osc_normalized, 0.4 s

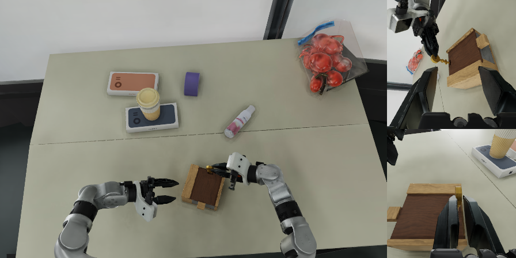R 368 -45 114, 23 92 -33, 97 -24 0, 7. L 290 71 130, 15 -92 -35, -57 21 -79, 48. Camera 48 -8 1058, 43 3 -90, 3 -100 -2

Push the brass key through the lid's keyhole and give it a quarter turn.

[0.000, 0.000, 0.000, 0.000, 0.000, 0.000, 1.00, -0.002, 0.031, -0.028, -0.173, 0.323, 0.263, -0.22]
